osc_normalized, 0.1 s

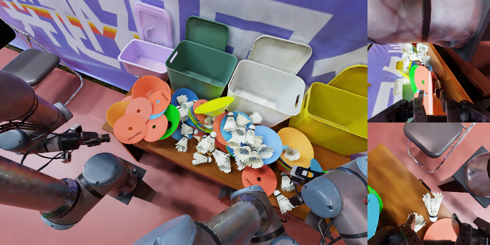R 213 -369 123, -9 -3 -100, -71 70 4, 70. L 120 436 91, 58 -78 -23, -5 24 -97, 34. Camera -13 8 804, 43 18 -88, 41 -91 1

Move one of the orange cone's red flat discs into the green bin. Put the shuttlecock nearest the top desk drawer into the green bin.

[-0.017, -0.006, -0.112, 0.000, 0.000, -0.004, -0.59, 0.035, -0.049, -0.015, 0.000, 0.000, 0.000, 0.22]
